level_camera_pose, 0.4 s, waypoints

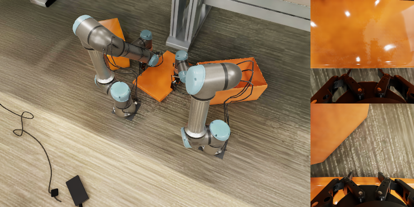R 156 1269 931, 0 100 -1, -64 -1 -77, 88. L -63 1266 1115, -1 100 1, -64 0 -77, 87. Camera 1298, 0 85 53, 100 0 0
R539817483500600499436499423088 L484816529499600501436500423087

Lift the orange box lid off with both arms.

R538822483500600500436500423088 L484822528499600500436500423087
